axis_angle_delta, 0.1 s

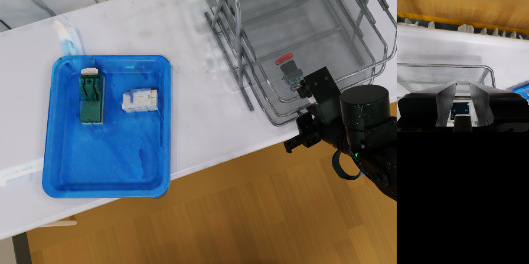R 402 -222 77, 61 11 -78, -16 99 1, 22. L 248 253 249, 99 0 -15, -1 100 -3, 86. Camera 278 34 749, 22 -7 -97, -32 -95 0

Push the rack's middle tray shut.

right position: 0.2 0.0 0.1; rotation: -0.16 -0.90 -0.41 0.8; gripper: 2.1
